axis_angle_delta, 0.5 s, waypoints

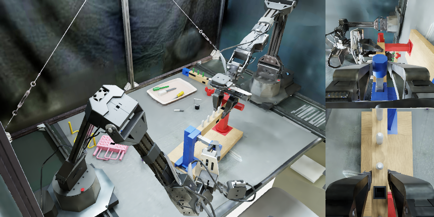R -97 -41 156, -9 45 -89, 98 19 0, 20. L -198 89 156, 44 -90 3, 0 -3 -100, 23. Camera -573 586 755, 63 -49 -60, -62 -79 0

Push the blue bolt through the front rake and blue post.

right position: 0.0 0.0 -0.1; rotation: -0.69 -0.10 0.72 0.1; gripper: 0.0
left position: 3.1 -0.3 -0.4; rotation: 0.22 -0.13 0.97 3.9; gripper: 0.0
